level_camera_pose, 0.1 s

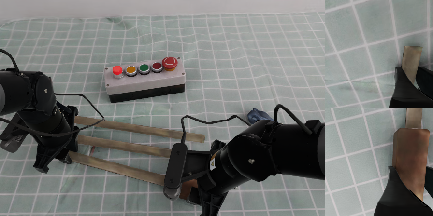R 45 494 180, -33 94 9, 27 0 96, 38. L -218 505 264, -1 100 0, 25 0 97, 21. Camera 517, -3 80 60, 100 3 0
R511624295467594509527500596038 L445626316499600500525500597021

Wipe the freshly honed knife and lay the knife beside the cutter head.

R515619294469595508527501596032 L445627316499600498525502597000
